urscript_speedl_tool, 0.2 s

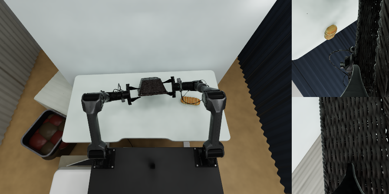R 110 968 595, -91 38 16, 9 56 -83, 61. L -67 981 561, 90 29 31, -10 -56 82, 53. Camera 1144, -1 88 47, 100 1 0

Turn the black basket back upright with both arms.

speedl(in_tool([0.000, 0.000, 0.000, -0.01, -0.01, -0.02]), a=5) # right
rq_move(103) # right
speedl(in_tool([-0.002, 0.002, -0.001, 0.00, 0.00, 0.00]), a=5) # left
rq_move(135) # left
